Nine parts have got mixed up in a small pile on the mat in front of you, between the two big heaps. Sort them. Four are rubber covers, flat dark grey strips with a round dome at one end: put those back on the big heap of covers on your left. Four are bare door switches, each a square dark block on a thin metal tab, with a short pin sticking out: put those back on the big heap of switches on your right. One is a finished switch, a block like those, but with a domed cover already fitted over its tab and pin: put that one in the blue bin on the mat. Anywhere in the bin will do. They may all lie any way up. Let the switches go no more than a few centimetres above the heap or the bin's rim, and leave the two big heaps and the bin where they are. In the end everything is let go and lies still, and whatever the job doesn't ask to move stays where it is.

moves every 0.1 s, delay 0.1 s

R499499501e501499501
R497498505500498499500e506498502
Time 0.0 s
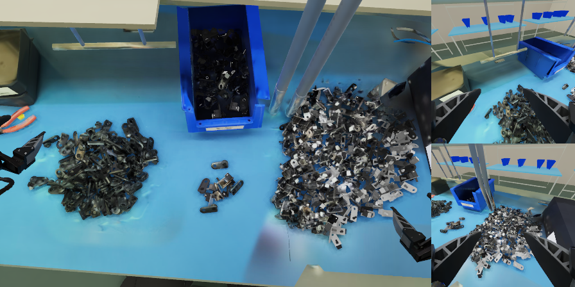C573 R599678273471557577594502534083e580680168 L399677313533558575591503458083e388670193

R492495510501495498500e512495505
R488492515501492497500e518492508
R484491519501490496500e523489511
R480490522501489495500e527485514
R475490524501487494500e529482517
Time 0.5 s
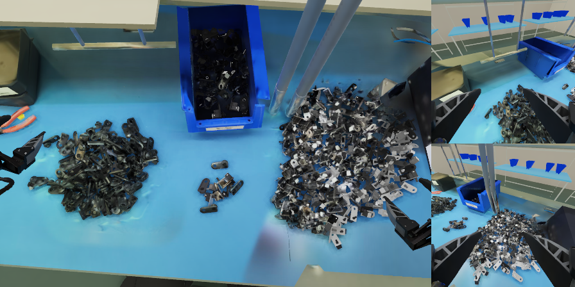C573 R593674280465557574589497545083e588675172 L399677313533558575591503458083e388670193

R470491525500485493500e532478522
R465492525499484493500e533474525
R461494524499483493500e532470529
R457497521498482493500e531467532
R454501518497482493500e528463535
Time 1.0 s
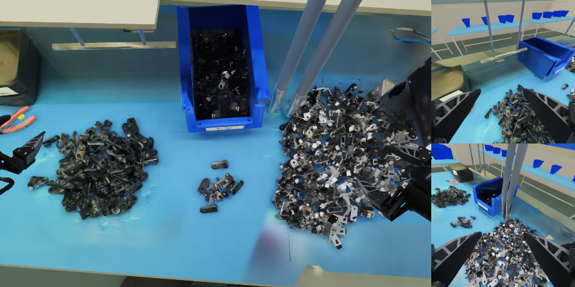C573 R576669293453563562572487568083e604662184 L399677313533558575591503458083e388670193

R453505515496483492500e525459538
R453510510495483492500e520456541
R454515506494483491500e515454543
R457520502492485490500e509453545
R460524497492486490500e503452546
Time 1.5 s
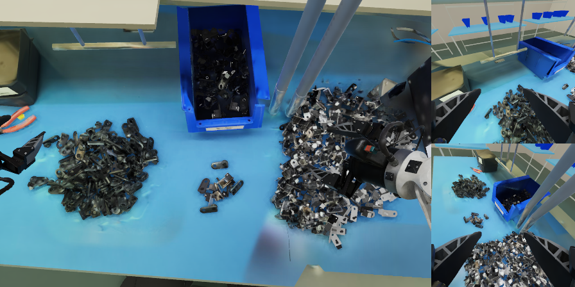C573 R552673300446574541546486587083e615641204 L399677313533558575591503458083e388670193

R464528493491487489500e497453545
R470531491491489488500e490452545
R478531490492491487500e484452543
R484532488492492487500e479455541
R490533488492493487500e474458539
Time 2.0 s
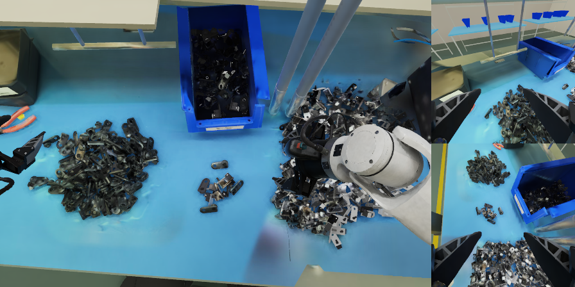C573 R536687296456588518525493596083e612617226 L399677313533558575591503458083e388670193

R496532489493495486500e471462536
R502530489494496485500e468466533
R506528489495497486500e467470529
R510526491496498487500e466474525
R513522494497498487500e467477522
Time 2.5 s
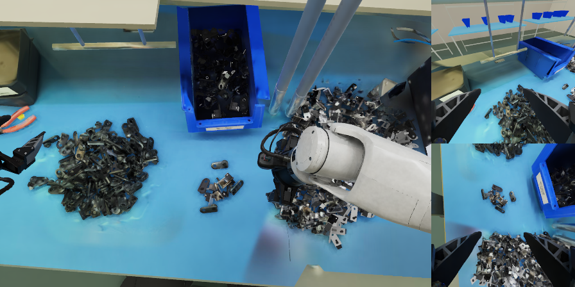C573 R534703291477597504517500599083e598599244 L399677313533558575591503458083e388670193

R514518496498499488500e468481518
R514515497499499489500e471485515
R513512498499499491500e475488512
R511508500500500493500e480491509
R509506501500500494500e485494506
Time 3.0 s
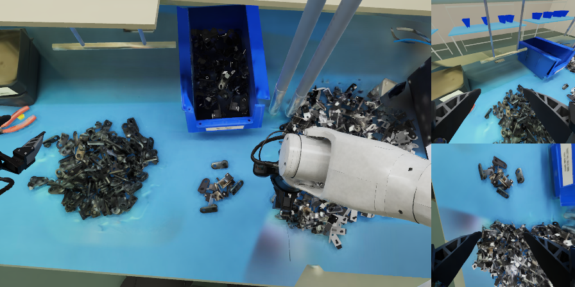C573 R541711288496600500515501599083e584590252 L399677313533558575591503458083e388670193

R505503501500500497500e491497504
R502501501e497499501
R501501500
hold
hold
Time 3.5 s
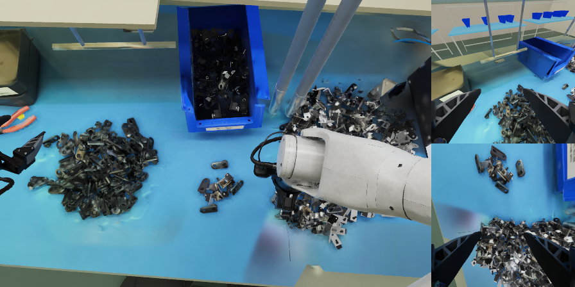C573 R542712288500600500515500599083e581589254 L399677313533558575591503458083e388670193

hold
R496502500500499500493
R491505499500498500493
R481510498500497500479
R475514497500497499482
R471517496500496499473
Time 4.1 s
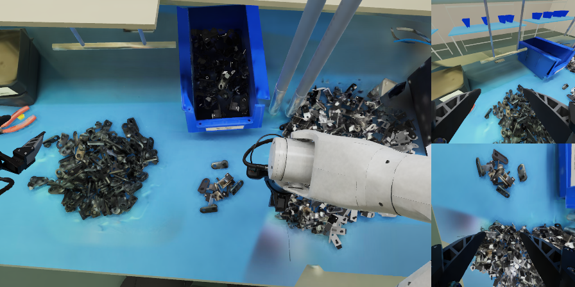C573 R537714288500600500513500599065e578591257 L399677313533558575591503458083e388670193

R470517496500495500481
R475514496499496500480
R481511497499497500489
R489506499500498500494
R496503500
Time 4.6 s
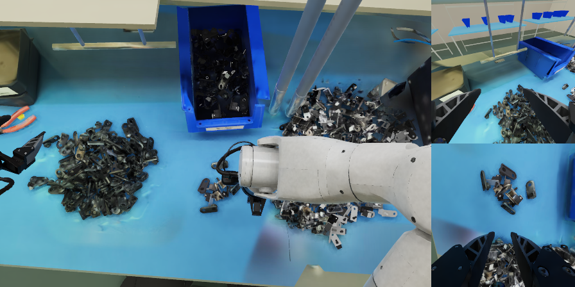C573 R526721287500600500507500600033e570596266 L399677313533558575591503458083e388670193

R499501501
hold
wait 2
R495501503500506500500
R491502505500512500500
R482505509500523500500
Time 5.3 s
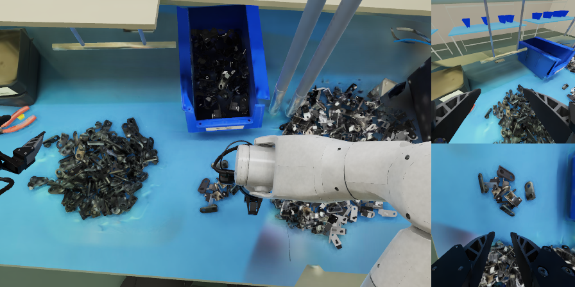C573 R524722288501600500513500599033e568598268 L399677313533558575591503458083e388670193

R476507513500531500500
R473508514500533501500e475510513
R474508515501534500500e470505510
R482506513501525499500
R487505509500516500500
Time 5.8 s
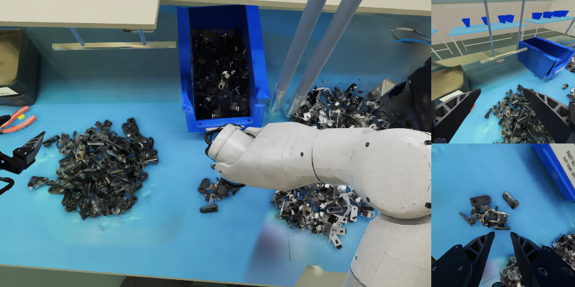C573 R513725294501600500563500577033e560602273 L399677313533558575591503458083e388670193

R493503505500508500500
R497501502
hold
hold
hold
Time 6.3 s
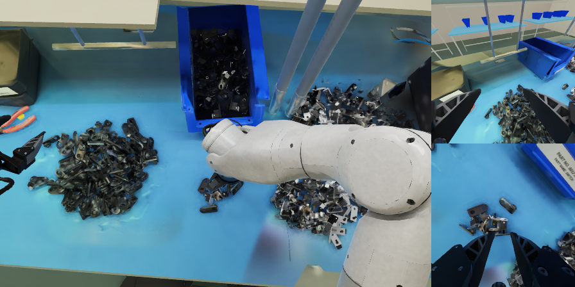C573 R511726296501600500571500570033e557604274 L399677313533558575591503458083e388670193

R498500501
R497501502
R496505503
R495509504
R497513502
R499516501
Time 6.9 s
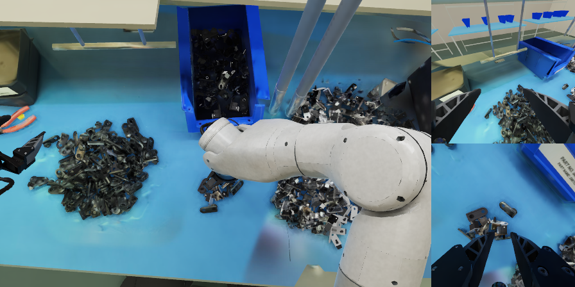C573 R509728297501600500571500570033e555605275 L399677313533558575591503458083e388670193

R501517499
R501516499
R501513499
R501511500
R500506500
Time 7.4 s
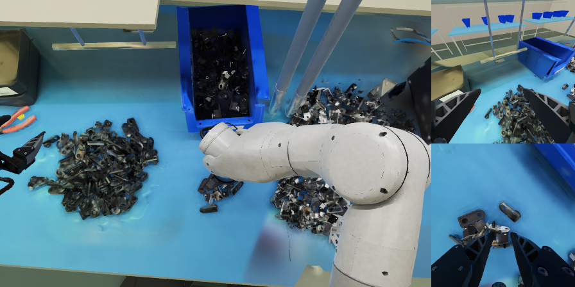C573 R509735297501600500571500570033e554611278 L399677313533558575591503458083e388670193

R500502500e494497499
R500501500500500500493e494495499
R502500501501500500493
R502500501501500500486
R501499500500500500486
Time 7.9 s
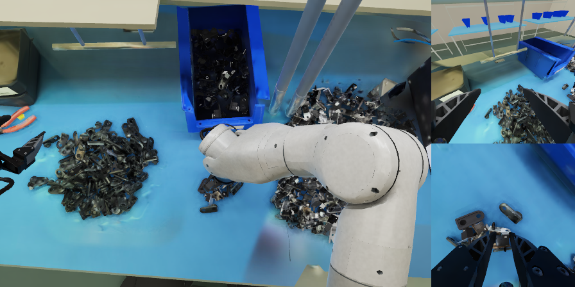C573 R508737297500600500571500570024e552611278 L399677313533558575591503458083e388670193

R501499500500500500487
R500500500500500500487
R500500500500500500493
R500498500500500500493
R500495500500500500493
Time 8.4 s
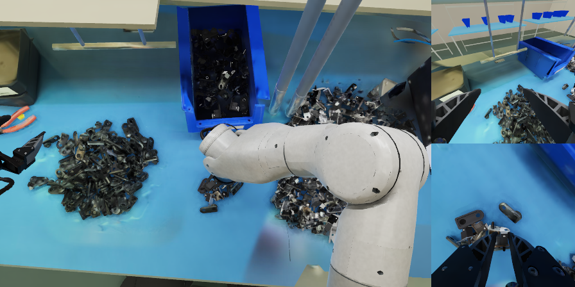C573 R509736297501600500571499570021e552611278 L399677313533558575591503458083e388670193

R500490500
R500486499
R500482499
R501480498500499500490
R506481491500495500490
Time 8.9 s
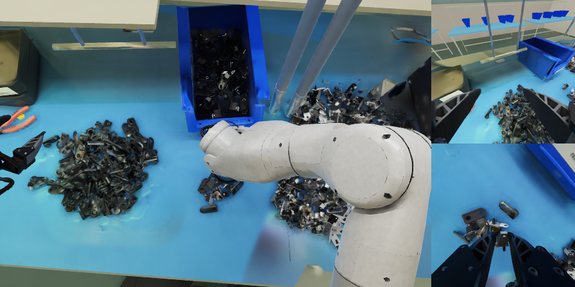C573 R509730297501600500571499571021e554606276 L399677313533558575591503458083e388670193

R511483483500492500490
R517488475500489500490
R520492471500487500490
R521496469499488500490
R519498471499489500490
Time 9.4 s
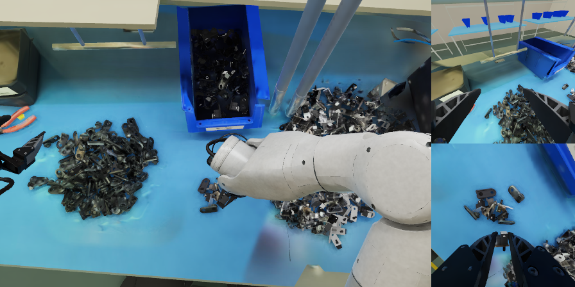C573 R516724287501600501557499582021e561599271 L399677313533558575591503458083e388670193

R514500478499492500490
R510500485500494500490
R505500493
R502500497
hold
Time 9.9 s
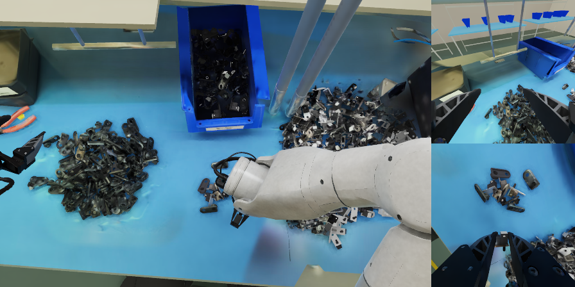C573 R521724278501600500548500588021e566597268 L399677313533558575591503458083e388670193

hold
R505497503
R510495504
R522492507
R532490510
R544491515
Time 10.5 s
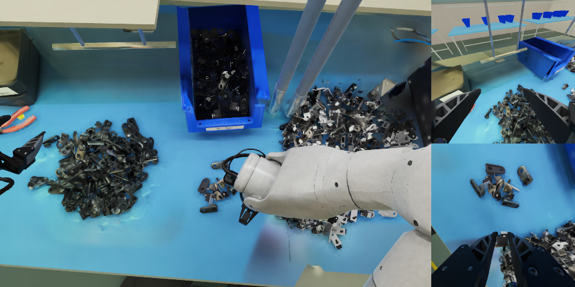C573 R525722280500600500547499588021e570595266 L399677313533558575591503458083e388670193

R550494517
R558497519
R562498521
R563499522
R562499523
